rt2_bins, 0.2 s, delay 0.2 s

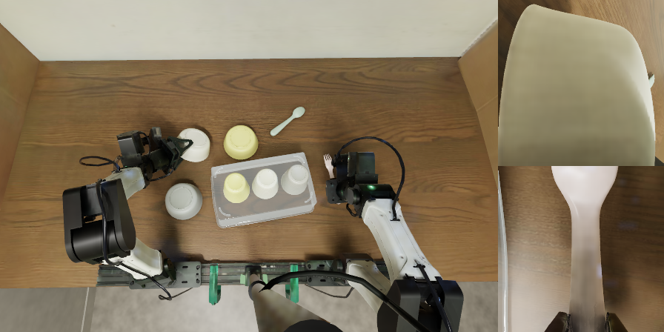R 244 -250 76, 33 4 -94, 12 -99 0, 16. L 377 205 73, 56 -63 -53, 34 -41 85, 46. Camera 33 15 910, 32 0 -95, -1 -100 0

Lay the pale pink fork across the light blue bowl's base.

0 120 133 145 135 116 115 255 127 129 127 128 128 127 36
